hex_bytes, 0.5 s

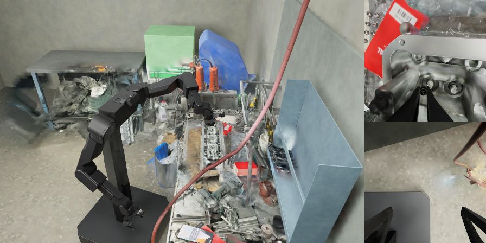R -290 1542 1096, 41 90 -17, -37 0 -93, 99. L 201 1090 1540, 26 94 21, 1 22 -98, 10. Base. Camera 1214, 0 56 83, 100 0 0

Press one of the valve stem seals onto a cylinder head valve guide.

80080080080080080001C82A7E97C07F781F7E8F3B800800800
